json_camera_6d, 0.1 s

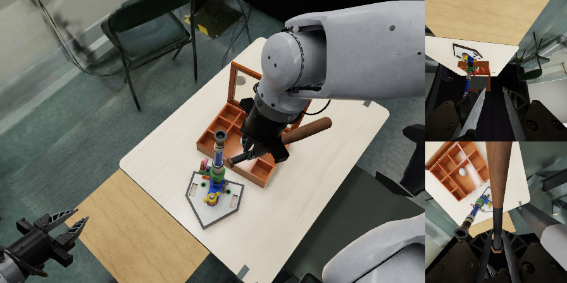R 73 26 606, -21 59 78, 41 78 -48, 14. L -297 162 658, 47 -41 78, -84 -47 26, 31. Camera 902, 0 -47 -88
{"right": {"position": [0.073, 0.026, 0.606], "rotation": [0.889, -0.218, 0.402, 0.407, 0.779, -0.477], "gripper": 0.014}, "left": {"position": [-0.297, 0.162, 0.658], "rotation": [-0.261, 0.783, 0.565, -0.842, -0.471, 0.263], "gripper": 0.031}}

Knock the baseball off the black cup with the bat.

{"right": {"position": [0.085, 0.043, 0.614], "rotation": [0.887, -0.217, 0.408, 0.422, 0.742, -0.521], "gripper": 0.000}, "left": {"position": [-0.298, 0.162, 0.658], "rotation": [-0.261, 0.783, 0.565, -0.842, -0.471, 0.263], "gripper": 0.032}}
